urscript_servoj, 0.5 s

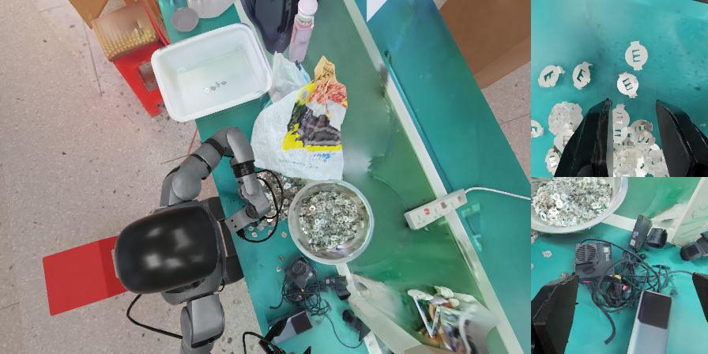R joints 22 -39 -71 -49 27 73 73, 166 -277 213, 74 32 -59, 40 -92 -1, 80. L joints -64 47 -84 -31 17 13 -75, 124 43 36, -26 -7 -96, -28 96 1, 28. Camera 173 9 875, 5 17 -98, 96 -29 0
servoj([0.3780, -0.6777, -1.2447, -0.8522, 0.4790, 1.2673, 1.2806]) # right
rq_move(0) # right
servoj([-1.1154, 0.8276, -1.4738, -0.5385, 0.2945, 0.2305, -1.3150]) # left
rq_move(165) # left

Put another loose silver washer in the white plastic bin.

servoj([-1.0885, 0.7904, -1.5149, -0.5095, 0.3379, 0.2448, -1.2846]) # left
rq_move(167) # left
